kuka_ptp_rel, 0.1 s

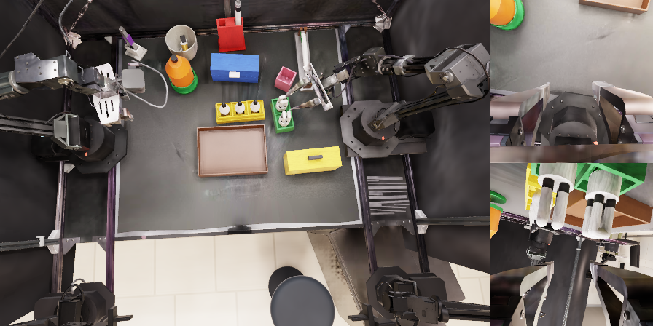R joints -54 -13 68 90 62 27, 69 -182 144, -30 88 -38, -90 -39 -18, 38. L joints 7 -39 32 2 87 -5, 33 282 253, 3 -15 -99, -99 -15 0, 47. Camera -287 -21 1020, 19 -1 -98, -6 -100 0

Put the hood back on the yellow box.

R: PTP_REL {A1 0.11, A2 -0.14, A3 -1.23, A4 -3.24, A5 1.13, A6 -0.77}
L: GRIP(46.3)
